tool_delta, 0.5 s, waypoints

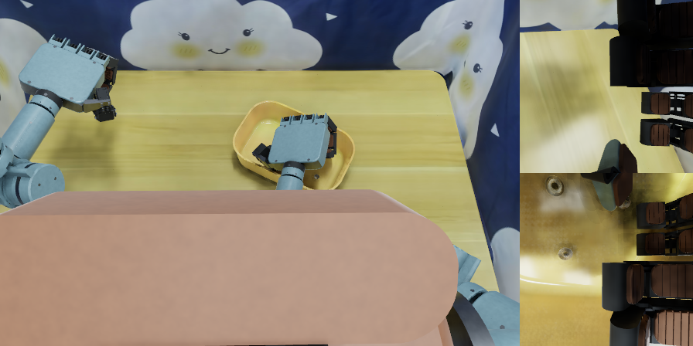R 106 834 469, 33 95 -1, -56 19 -81, 19, tips -71 -79 102, -72 -106 109, -50 -118 108, -14 -82 63, 5 -92 52. L -292 679 497, -15 99 2, -10 -4 99, 21, tips -72 82 101, -70 109 105, -48 122 106, -12 82 60, 8 91 52. Camera 846, 1 90 44, 100 -1 0

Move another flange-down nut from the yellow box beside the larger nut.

R500500501500500500502t500500500m500501500l500500500 L500500500500500500501t500500500i500500500r500500501l500500500
